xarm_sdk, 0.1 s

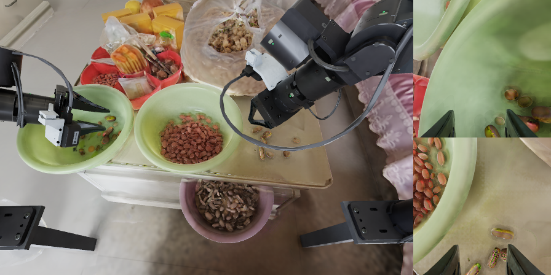R 208 -143 88, 29 30 -91, 62 -79 -6, 37. L 217 212 66, 24 -77 -59, -62 34 -70, 40. Camera -68 -20 437, 53 -2 -85, -2 -100 1
right.set_servo_cartesian([207.9, -143.4, 88.1, -176.3, -24.5, 36.6])
right.set_gripper_position(323)
left.set_servo_cartesian([217.1, 212.2, 65.8, -129.9, -23.4, -144.0])
left.set_gripper_position(349)

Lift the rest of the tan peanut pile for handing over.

right.set_servo_cartesian([208.2, -163.2, 58.6, -179.9, -21.4, 33.0])
right.set_gripper_position(322)
left.set_servo_cartesian([223.0, 209.7, 81.5, -121.9, -24.1, -148.3])
left.set_gripper_position(354)
